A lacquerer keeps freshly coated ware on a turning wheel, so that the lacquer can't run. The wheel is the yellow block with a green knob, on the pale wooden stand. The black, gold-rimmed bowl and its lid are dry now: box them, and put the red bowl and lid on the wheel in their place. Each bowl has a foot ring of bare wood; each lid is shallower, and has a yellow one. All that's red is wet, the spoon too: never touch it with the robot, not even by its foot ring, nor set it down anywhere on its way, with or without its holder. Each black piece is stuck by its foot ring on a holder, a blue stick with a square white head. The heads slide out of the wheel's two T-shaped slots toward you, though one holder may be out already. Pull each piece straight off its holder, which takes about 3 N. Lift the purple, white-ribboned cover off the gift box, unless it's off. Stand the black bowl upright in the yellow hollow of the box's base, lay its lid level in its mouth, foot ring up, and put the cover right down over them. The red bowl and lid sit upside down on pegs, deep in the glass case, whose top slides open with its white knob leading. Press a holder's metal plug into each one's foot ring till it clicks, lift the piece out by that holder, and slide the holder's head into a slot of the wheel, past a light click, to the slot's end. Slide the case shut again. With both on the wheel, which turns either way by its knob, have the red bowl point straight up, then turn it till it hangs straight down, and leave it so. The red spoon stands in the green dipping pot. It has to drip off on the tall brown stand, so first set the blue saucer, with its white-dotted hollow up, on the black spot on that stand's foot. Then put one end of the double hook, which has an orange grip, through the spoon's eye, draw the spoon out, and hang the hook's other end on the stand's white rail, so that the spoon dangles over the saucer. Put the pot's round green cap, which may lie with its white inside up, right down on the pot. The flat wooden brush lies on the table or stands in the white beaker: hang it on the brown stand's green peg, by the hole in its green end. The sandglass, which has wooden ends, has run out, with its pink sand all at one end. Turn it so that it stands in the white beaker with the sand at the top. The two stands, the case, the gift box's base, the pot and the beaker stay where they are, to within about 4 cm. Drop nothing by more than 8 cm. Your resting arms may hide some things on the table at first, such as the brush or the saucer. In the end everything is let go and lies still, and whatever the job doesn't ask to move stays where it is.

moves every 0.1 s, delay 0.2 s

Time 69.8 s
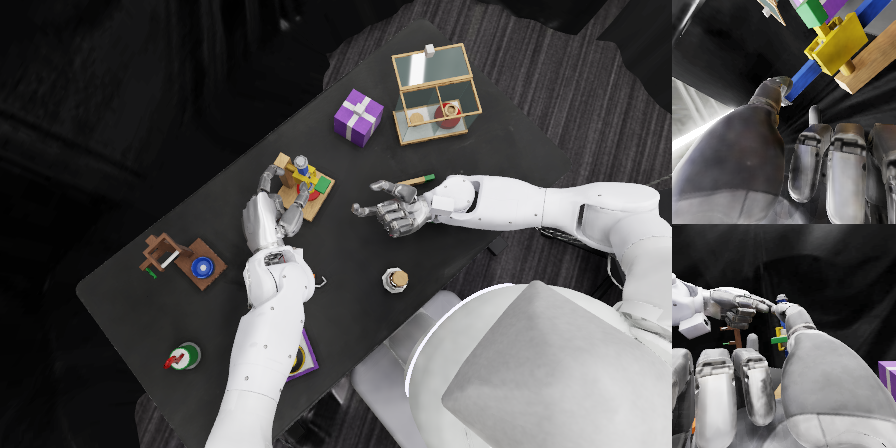C578 R516702303434425506560452564043e633683288 L477690309543548577413499549040e466642186

hold
hold
hold
hold
L503502505
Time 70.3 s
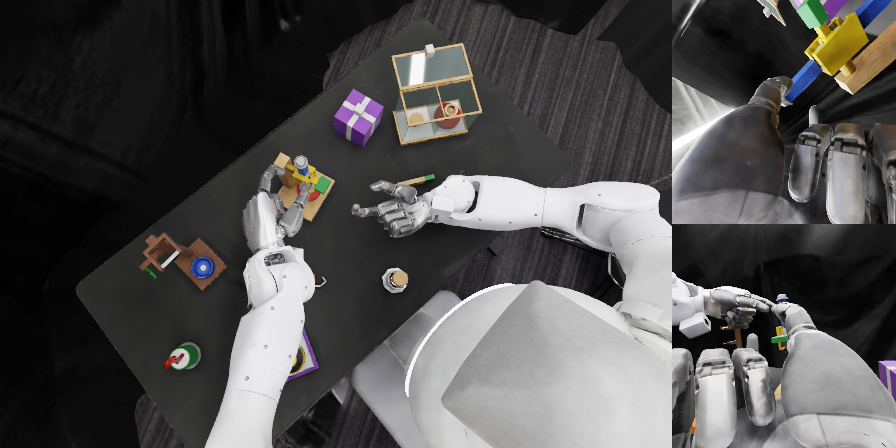C578 R516702302434425506560452564043e633683288 L477690309543548577413499549040e466643186

L505505509
L508509514500501500500
L510511517
L510508514
L507505511
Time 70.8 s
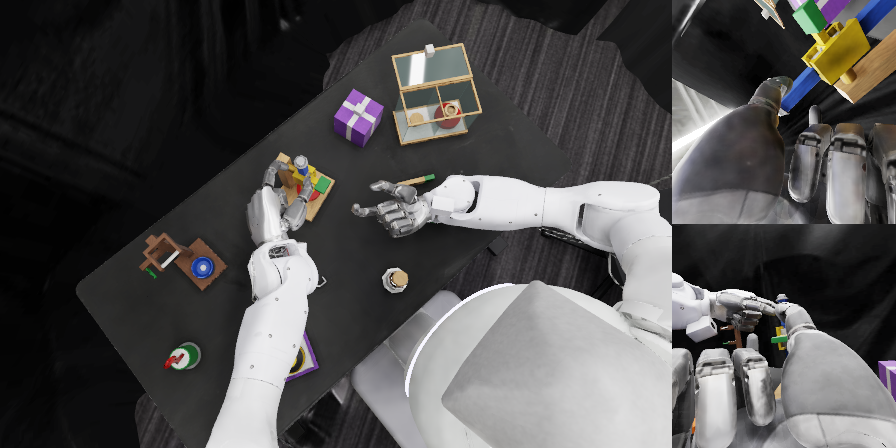C578 R516702303434425506560452564043e633683288 L480694313543548576413499550040e468644190

L504503507500500500481
L503502504500500500481
L500501502500500500481
L500500501500500500488
L500500500500500500493
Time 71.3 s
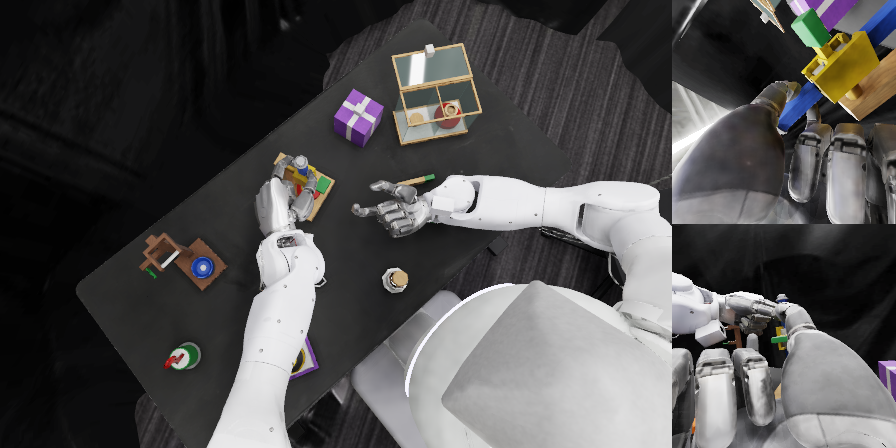C578 R516702303434425506560452564043e633683288 L483696318544548576414499550017e470647195

L499500500500500500493
L499500500500500500493
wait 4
L503500498
L506500496
L511500494
L515500492
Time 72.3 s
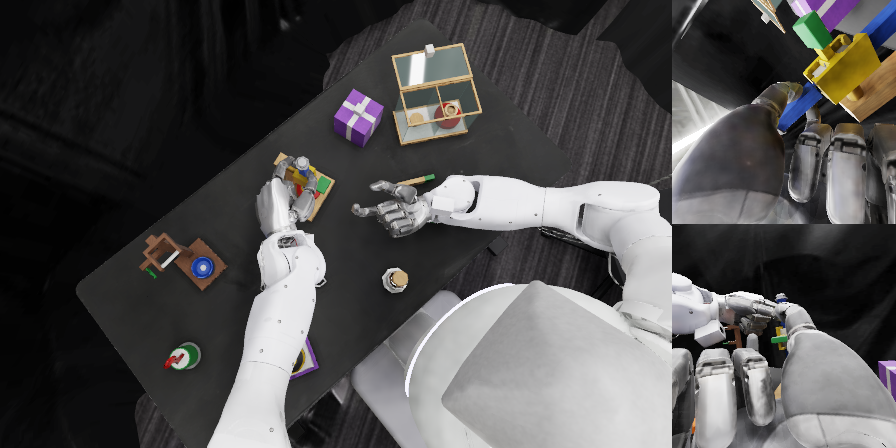C578 R516702303434425506560452564043e633683288 L483696317544548576414500551015e470646194

L516495491
L516490490
L517484489503502498490
L518480488506504495490
L521485485513507489490
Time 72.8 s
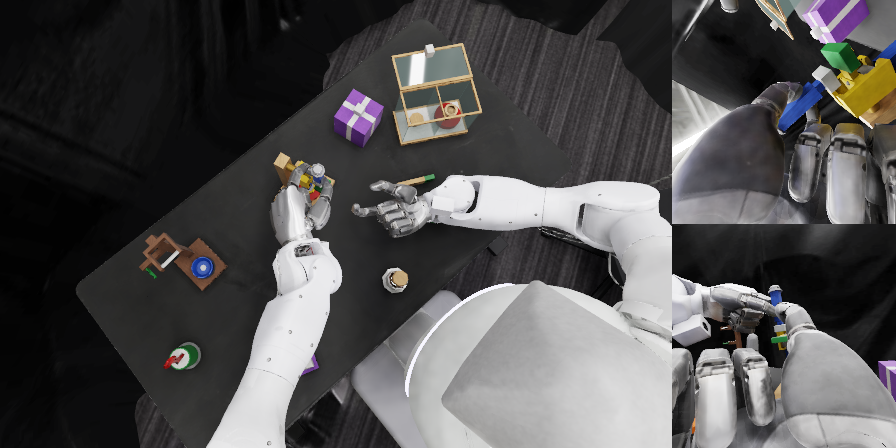C578 R516702303434425506560452564043e633683288 L492693312545547576414500551015e469645191

L524491482518511485490
L523497481517511485490
L520495484516510486490
L514497489511507490490
L509499494506504495490e507520493
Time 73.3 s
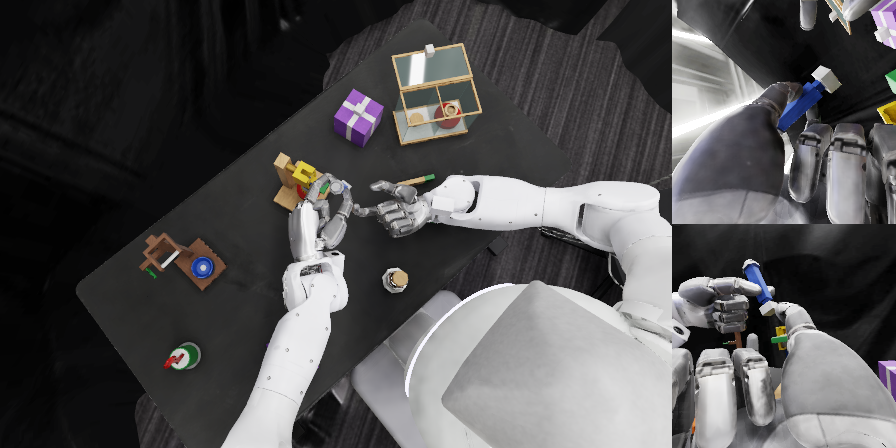C578 R516702303434425506560452564043e633683288 L503687304564515575424502565015e469656183

L505499498503502498490e505513494
L501501499
hold
hold
hold
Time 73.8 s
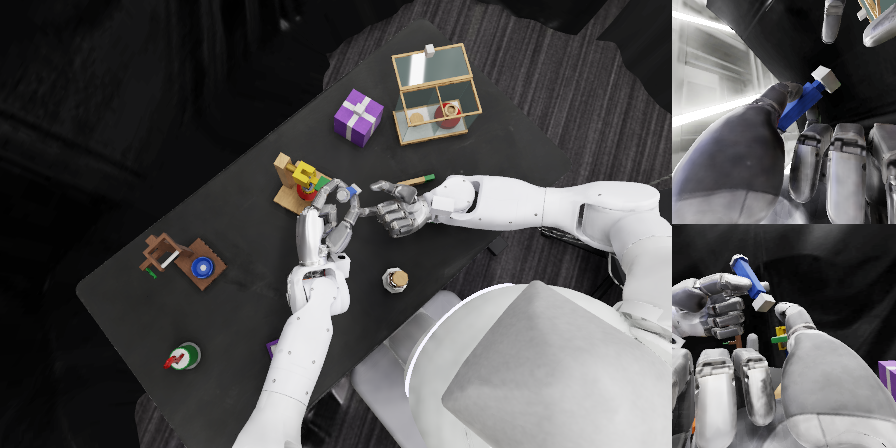C578 R516702303434425506560452564043e633683288 L506686302569504572427502569015e472663181

R496496501
R493492502501501500500
R488487502
R485484502502501500500e492491512
R488486501e493490513
R493490501
R495494500500500500483
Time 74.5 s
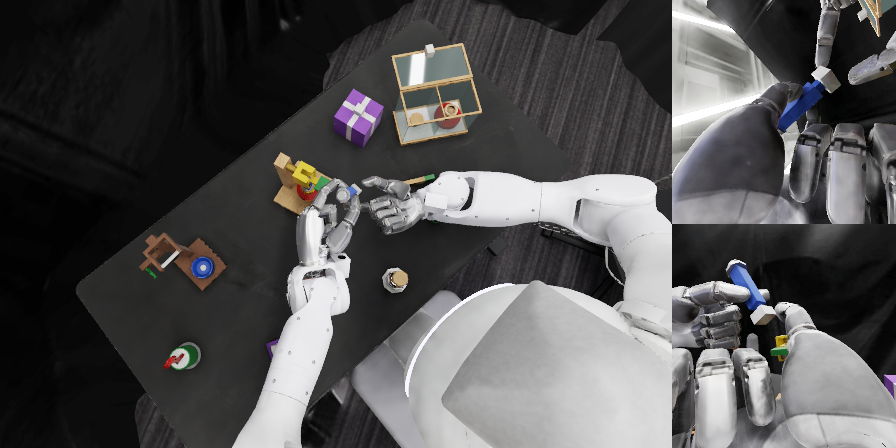C578 R511696304434425506561451562043e631681291 L506686301569503572428502569015e471663181

R497497500500500500483
R498499500500500500478
R499500500500500499485e499496504
R499500500500500499490e499496504
R500500500500500500490
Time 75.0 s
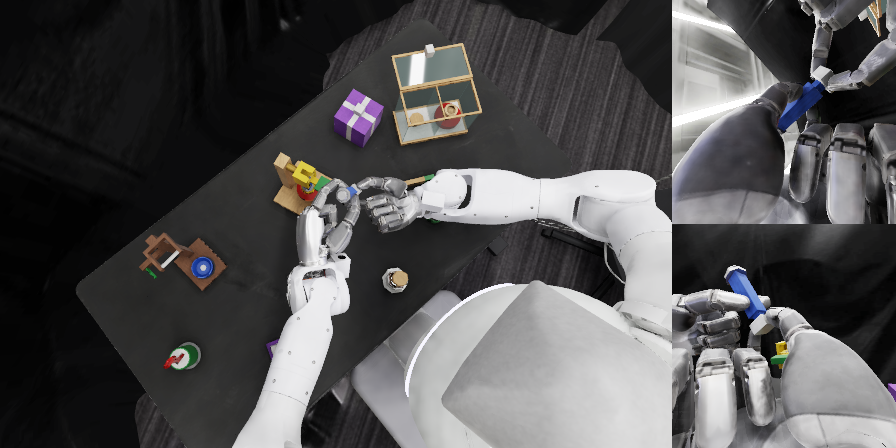C578 R509694304434425505561451562021e630680292 L506686301569503572428502569015e471663181

R500500500500500500490
hold
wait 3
L500500500500500500514
L500500500500500500509
L500500500500500500506
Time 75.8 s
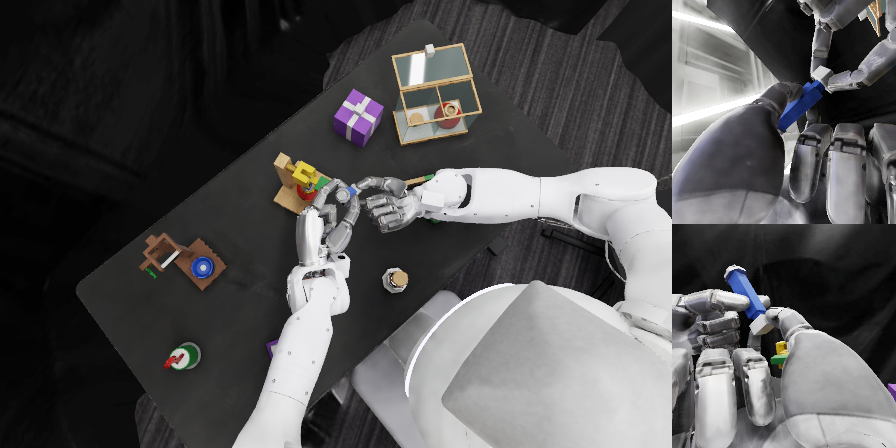C578 R509694304434425505561451562020e630679293 L506686301569503572428502569015e471663181

hold
hold
hold
L499500499500500500515
L498500498500500500515
R504500504503499499490 L495500495500500500508
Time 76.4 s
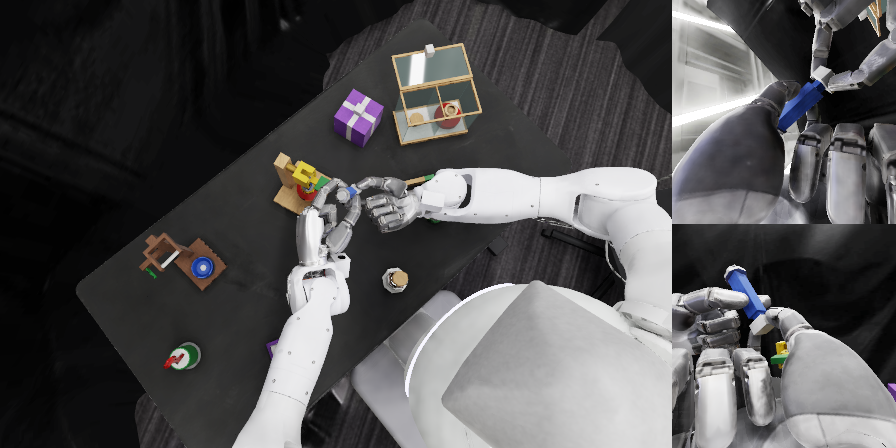C578 R509694304434425505561450562020e630679294 L506686301569503572428502569023e471663180

R508500507507499497490 L493500492
R518499516515498494490e513476516 L487500487e500505481
R526499524521497492490e518467520 L482499482e500505475
R531498530525498490490 L485501485
R534499531528497489490 L490500490
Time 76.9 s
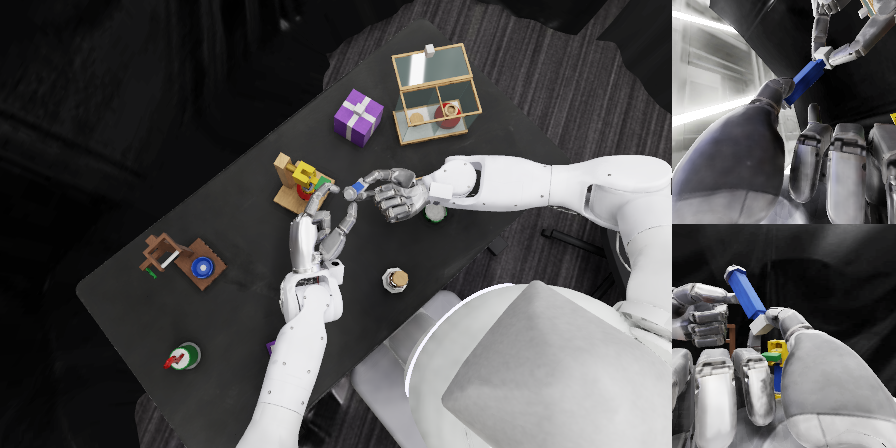C578 R515694309429430492556437554020e634672297 L502685297569503572428502569033e471663176

R535499532528497488490 L495500495
R534498532528497488490 L498500499
R534498533528497488490 Le504508495
R535498534528497489490e514468504 Le505510495
R536498536528497489490e512470503 L500502499
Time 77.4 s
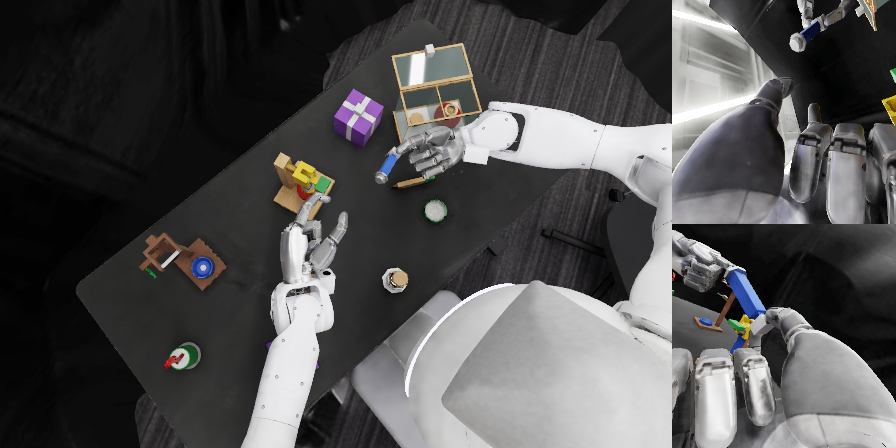C578 R532693326419460458537408515020e645655303 L498685293569503572428502569033e471663171

R537498538528497489490
R536498538528497489490
R536497538528497489490
R535497537527497489490
R535498537527497489490 Le505509496
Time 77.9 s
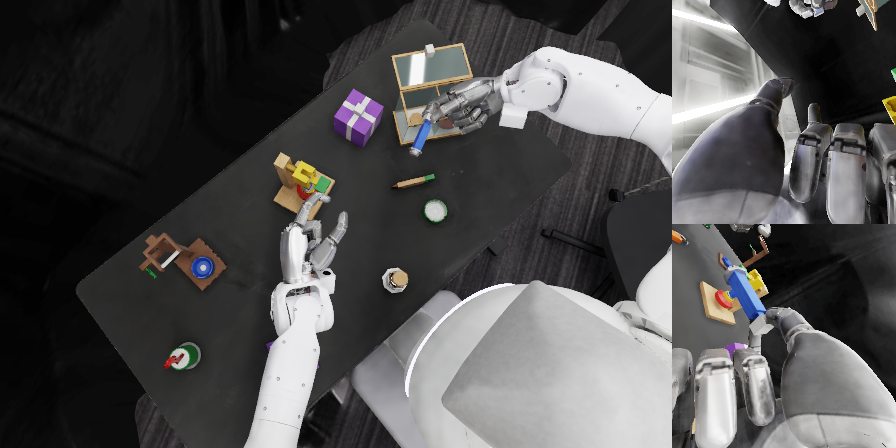C578 R552693346418506443517408466020e651643303 L498685293569503572428502569033e472665170

R530498532528497489490 Le505509495
R525498526528497488490
R516499517527497489490
R511500512527497489490
R509501509528497489490
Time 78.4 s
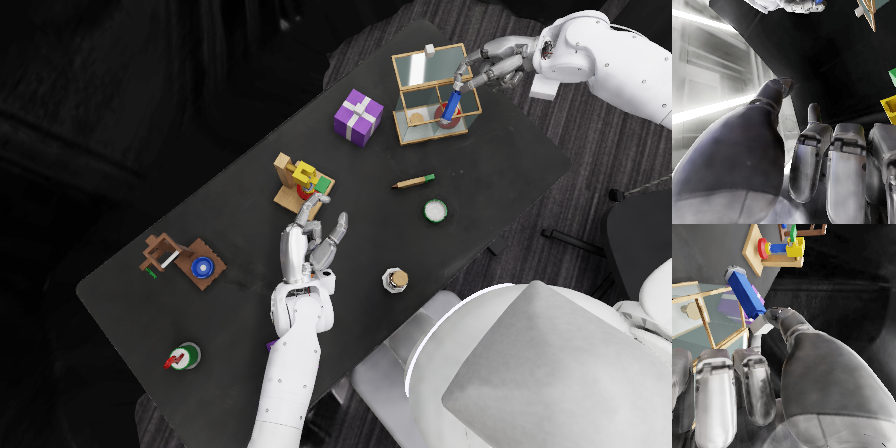C578 R568692362428551454503436424020e656637301 L498686293569504572428502569033e473667169

R508500509528497489490
R508501509527497489490 Le504508497
R508501508527497489490 Le505508496
R506511506521498491490
R505520504513499494490
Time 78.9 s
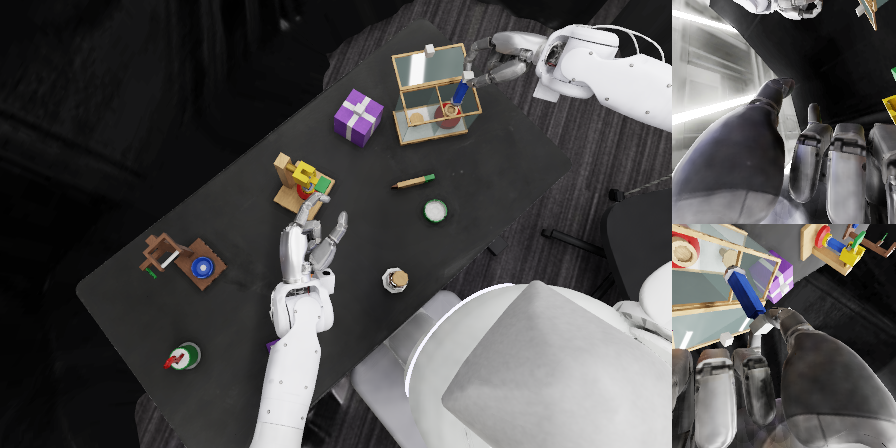C578 R572692368444582486500483401020e661633297 L498686293569503572428502569033e473669168

R502529501506500497490
R500535500
R500529500
R500521500
R500510500 Le504506498
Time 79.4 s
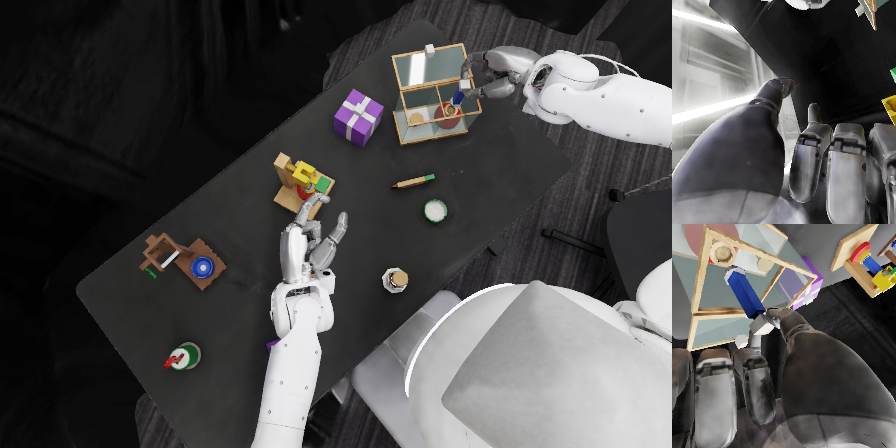C578 R574705369450587500500500400020e660635298 L498686293569503572428502569033e474670168

R500503499 Le503505498
hold
hold
hold
hold
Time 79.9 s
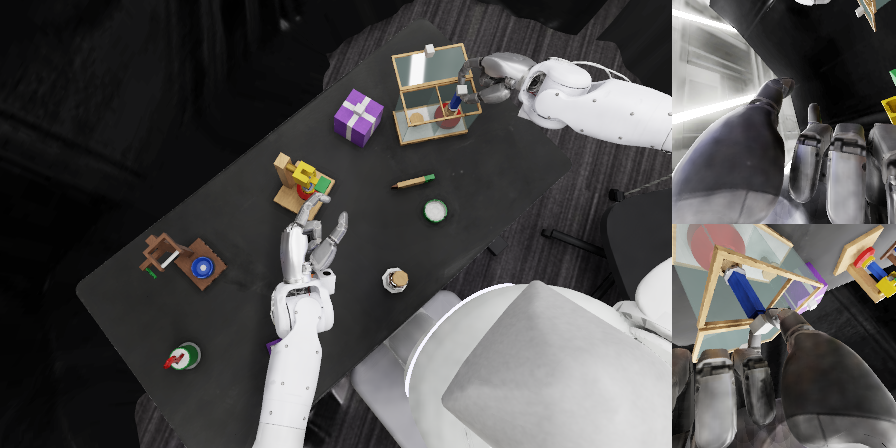C578 R574709369450587500500500400020e659637299 L499686293569503572428502569033e474671167

hold
hold
R500502500
R500504500500499501490
R500505499
R501504499
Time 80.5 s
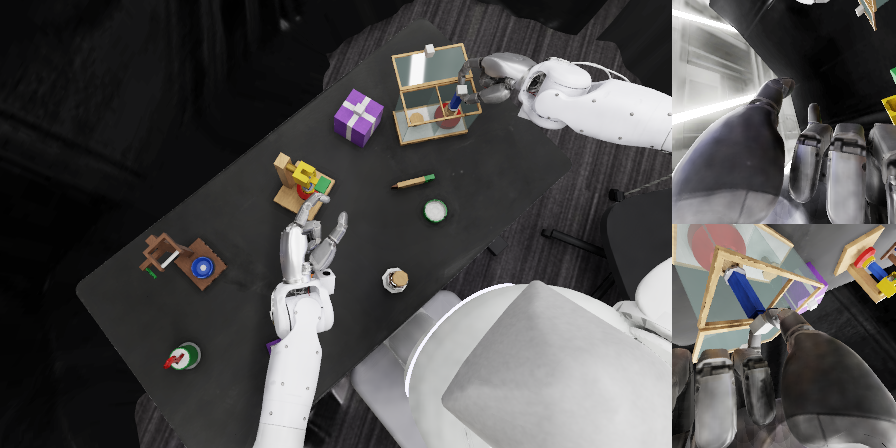C578 R574709369450587500501500400020e659637299 L498686293569503572428502569033e475671167

R500503500
R500503500
R500504500
R500504500
R500503499
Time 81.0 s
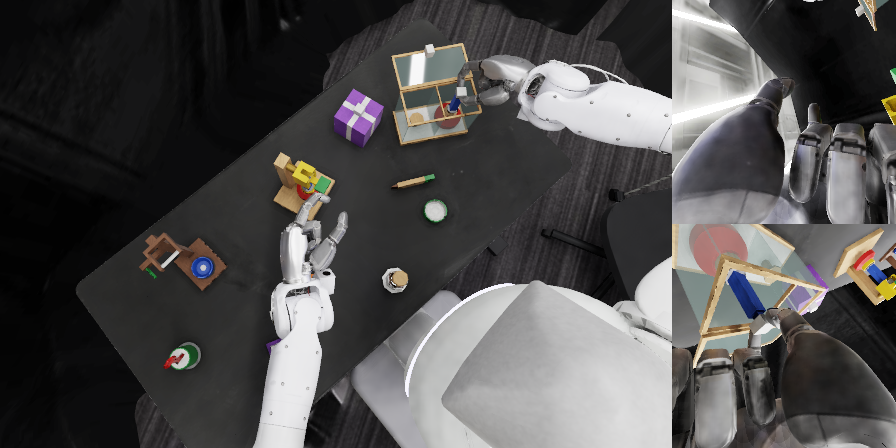C578 R574711369449586500501500400020e658637299 L498686293569503572428502569033e475671167

R500504499
R500505500
R500504500
R500503500
R500504499
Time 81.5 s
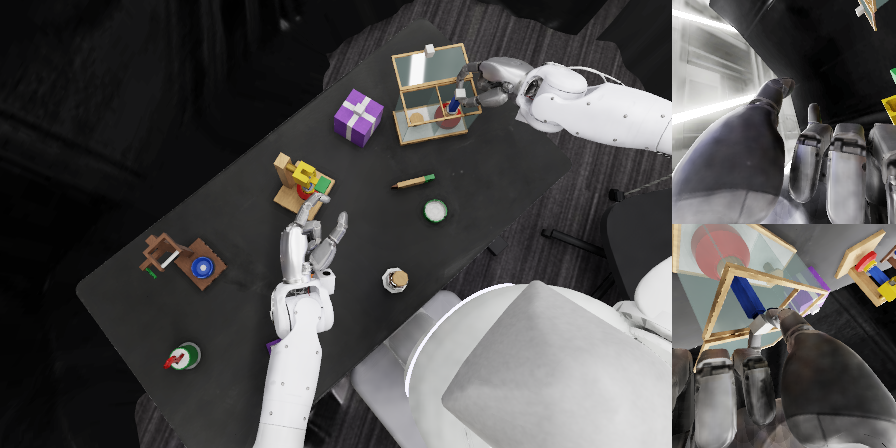C578 R574713369449586500501500400020e658638299 L498686293569503572428502569033e475671167

R500504499
R501504499
R500500500500500500490
hold
hold
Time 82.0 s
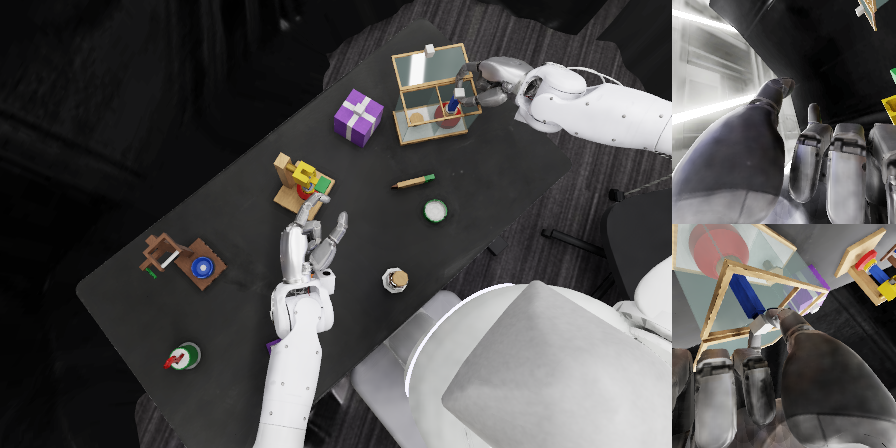C578 R573713369448586500501501400020e658638299 L498686293569503572428502569033e475671167

hold
R501496500
R501490499
R501483499499500499490
R501479500
R500468501
R500459500
R501457500
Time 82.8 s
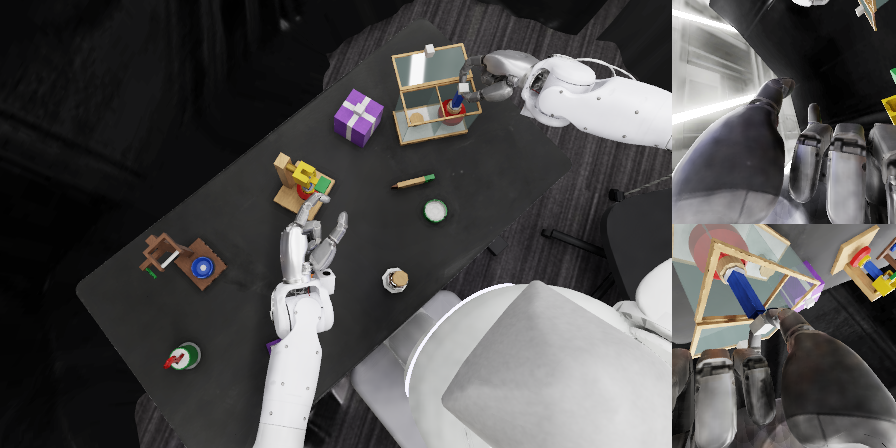C578 R574705369450586499501500400020e660635298 L498686293569503572428502569033e475671167

R501459500
R500470501
R500481501
R500492499
R500498500
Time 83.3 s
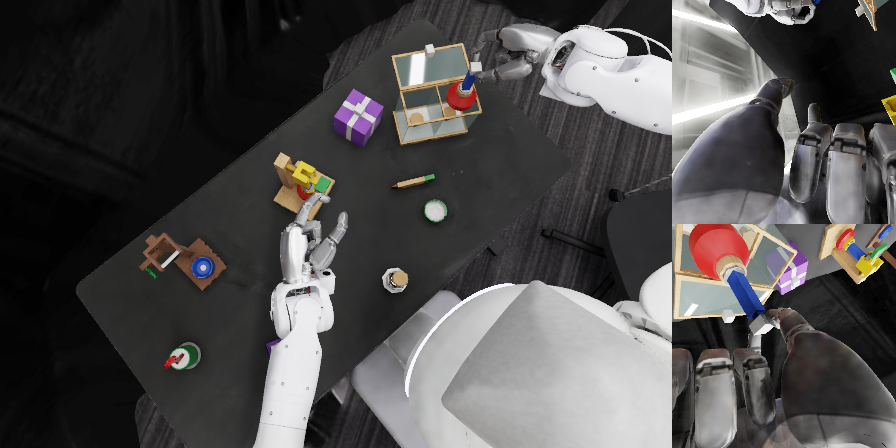C578 R574686369450586499501500400020e664630295 L498686293569503572428502569033e475671167

hold
hold
R499499497497501501490
R498497495494502503490
R496494490487502508490
R494493486481503511490
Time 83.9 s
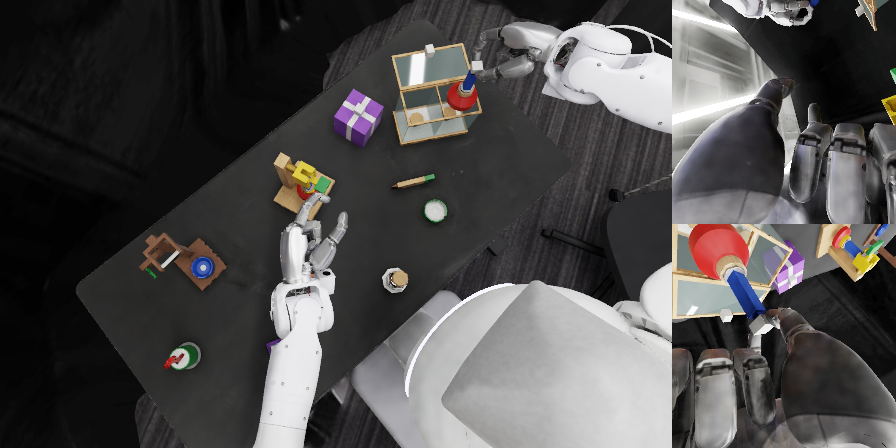C578 R574684368448586497500497400020e664629294 L498686293569503572428502569033e475671167

R493491484478504513490
R492490482476504514490
R492489481476504514490
R492489481476504515490
R492490481475504515490
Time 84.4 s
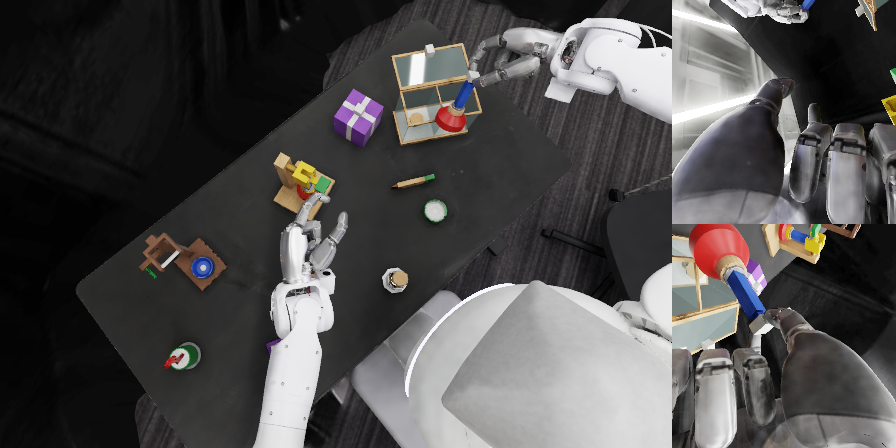C578 R570680359430565471499458409020e665629294 L498686293569503572428502569033e475671167

R491491481475504514490
R488495481475504513490
R484498480475503514490
R479501478475502514490
R476503478474502513490
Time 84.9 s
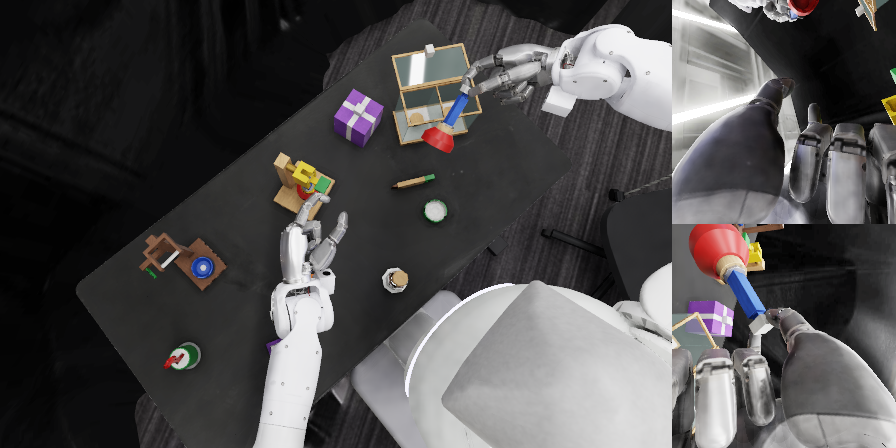C578 R564676349414525456509422438020e665629294 L498686293569503572428502569033e475671167

R474505478474502512490
R473506478474501513490
R473506478474501513490
R473506477474502513490
R469509474473501512490
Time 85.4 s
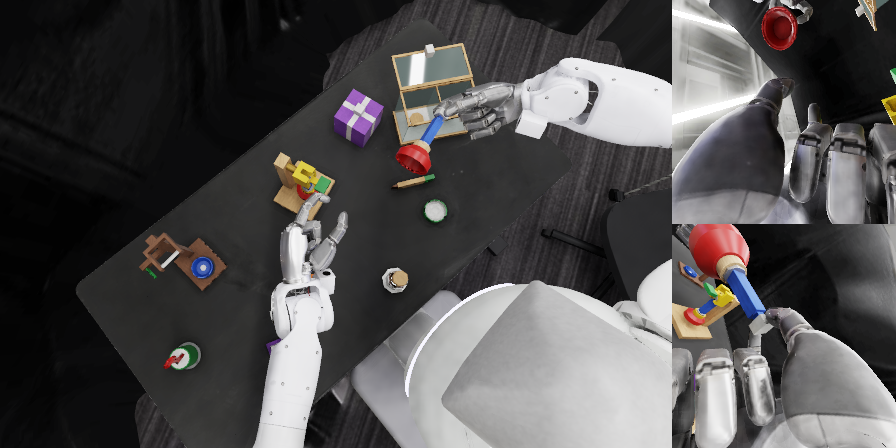C578 R551678337411481458529406481020e659636298 L498686293569503572428502569033e475671167

R465513472473499512490
R460516469473497511490
R457518467473497511490
R457518465473497511490
R457518466473497511490
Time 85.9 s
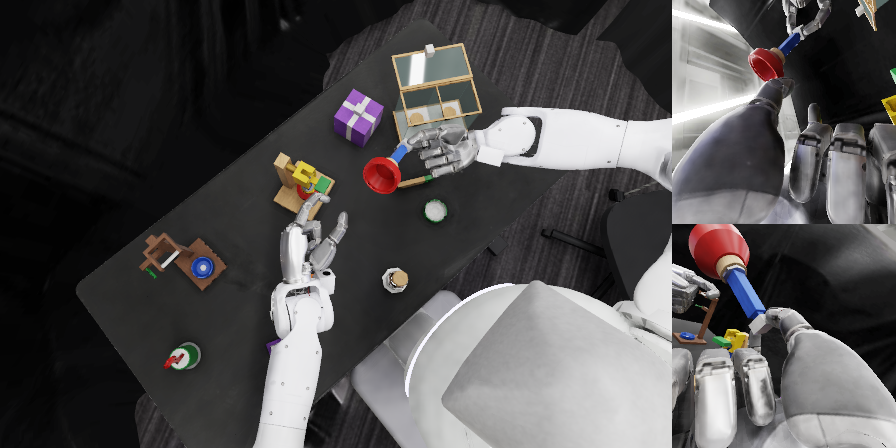C578 R530685321421442479550420532020e646651303 L498686293569503572428502569034e475671167

R461517469475496510490e459533500
R464515471477496509490e460530496
R475509480485498506490
R485506486491499504490
R493502496496500502490
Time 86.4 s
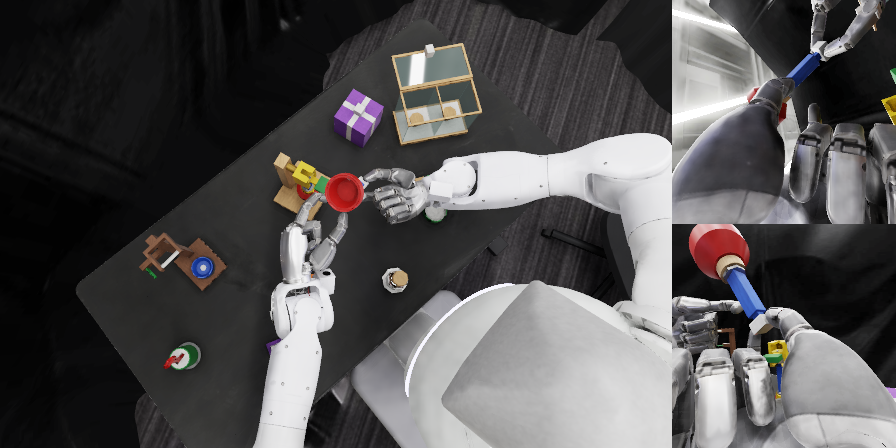C578 R512694306432427503558448562020e629667303 L498686293569503572428502569034e475671167

R498500499
hold
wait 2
L504500505
L508501509500500501500
L512501514
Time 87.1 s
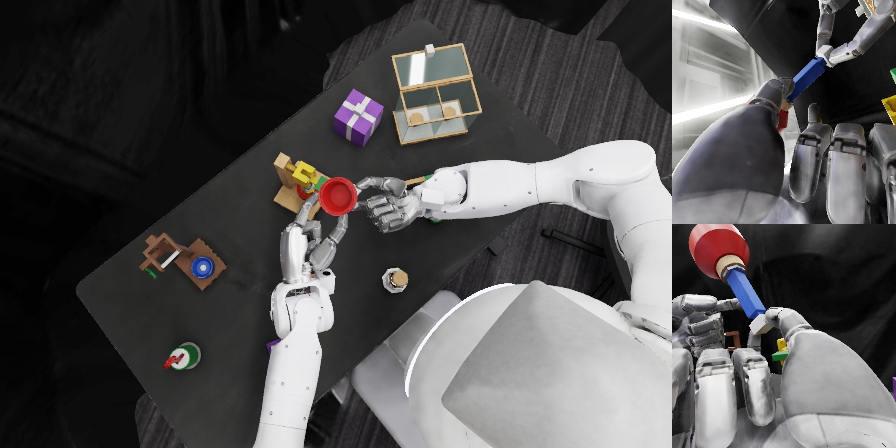C578 R509695304433426507559453565020e625670302 L499686294569503572428502569034e475671168

L515502518501500502500
L513501515
L509500510
L505500506500500500486
L503500504500500500486
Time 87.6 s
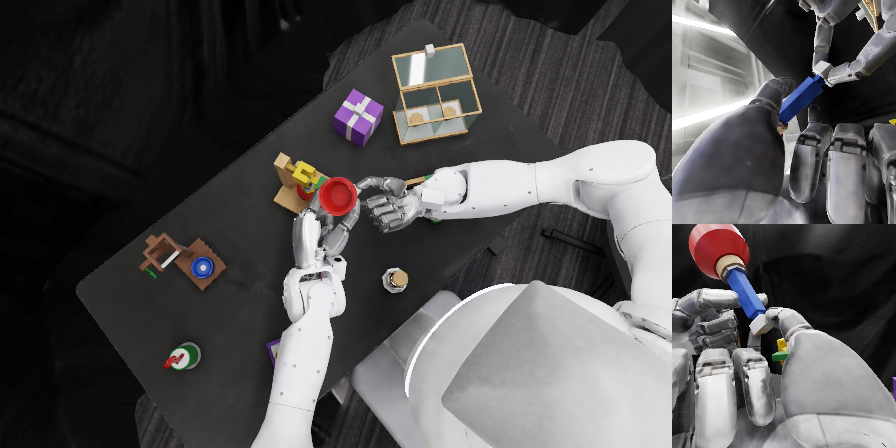C578 R509695304433426507559453565020e625670302 L505686301569504572428500569034e477673174

L501500502500499500479
L500500500500499500486
L499500500500500500493
L499500500500500500493
L500500500500500500493
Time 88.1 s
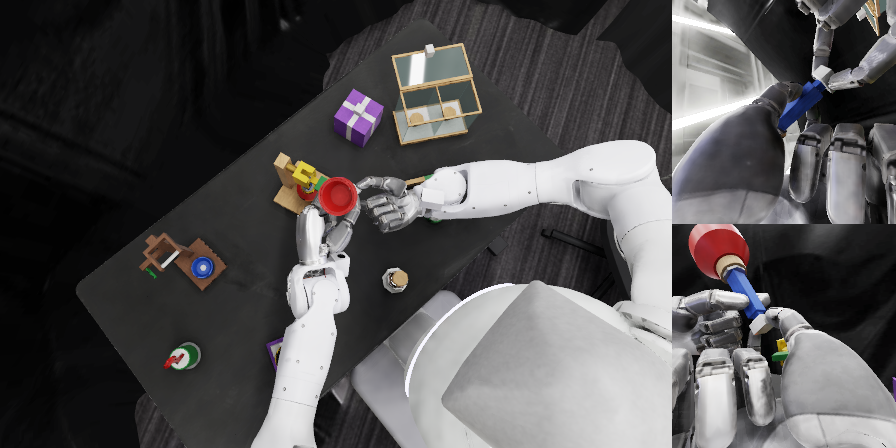C578 R509695304433426507559453565020e625670302 L506686302569504572428500569015e477674176

hold
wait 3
R500500500500500500514
R500500500500500500509
hold
hold
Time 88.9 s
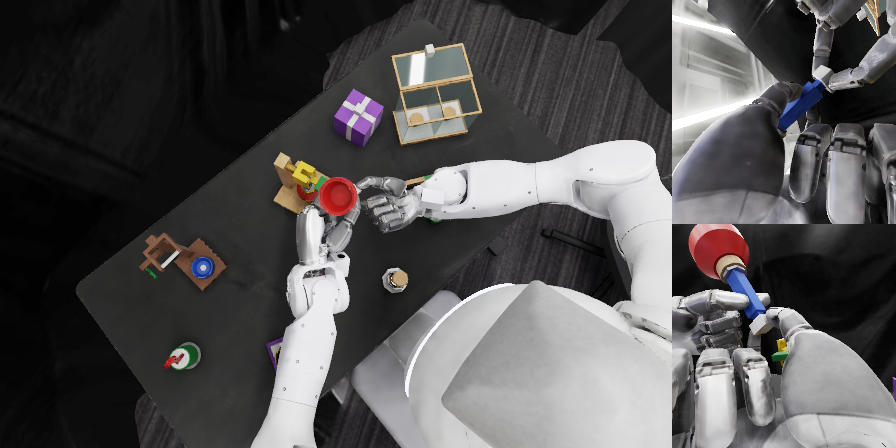C578 R509695304433426506559453565023e625670302 L506686302569504572428500569015e477674176

hold
hold
R501501500500500500516
R502502499500500500516
R505506499500500500509 L497500502498499502490
R507508499 L494501504496497504490
